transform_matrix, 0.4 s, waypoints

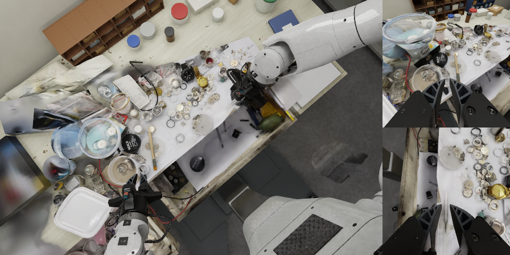R 316 -209 39, -1 34 -94, 100 2 -1, 19. L 324 214 105, 55 -33 -77, -51 -86 0, 20. Camera 262 51 895, 9 -8 -99, -64 -77 0
right matrix: -0.014 1.000 -0.012 0.316 0.939 0.017 0.345 -0.209 0.345 -0.006 -0.939 0.039; gripper: 0.019
left matrix: 0.664 -0.506 0.551 0.324 -0.387 -0.863 -0.326 0.214 0.640 0.003 -0.768 0.105; gripper: 0.020

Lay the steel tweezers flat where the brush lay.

right matrix: -0.009 1.000 -0.005 0.317 0.939 0.010 0.345 -0.247 0.345 -0.001 -0.939 0.088; gripper: 0.020
left matrix: 0.664 -0.506 0.551 0.324 -0.387 -0.862 -0.326 0.214 0.640 0.004 -0.768 0.105
